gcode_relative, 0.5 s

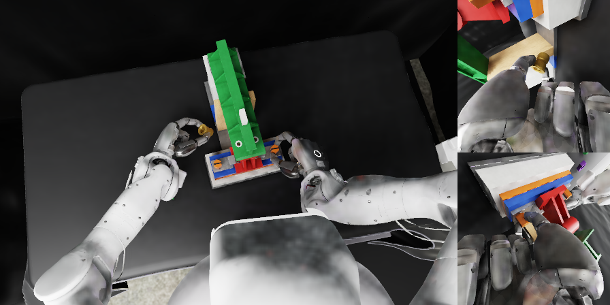R 417 -106 93, 34 54 -77, -85 52 -1, 16, tips -41 -84 193, -39 -110 194, -23 -78 94, -2 -80 88, 17 -86 79. L 504 79 64, 18 -86 -47, 82 39 -41, 25, tips -51 79 189, -51 115 191, -27 82 91, -7 83 86, 12 89 76. Camera 188 52 1101, 23 -3 -97, -13 -99 0

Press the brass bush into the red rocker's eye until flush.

T1 G91 G1 X0.0 Y0.0 Z0.0 A0.0 B0.0 C0.0 S8.3
T2 G91 G1 X-45.0 Y4.8 Z71.0 A-29.1 B7.8 C11.0 S15.4
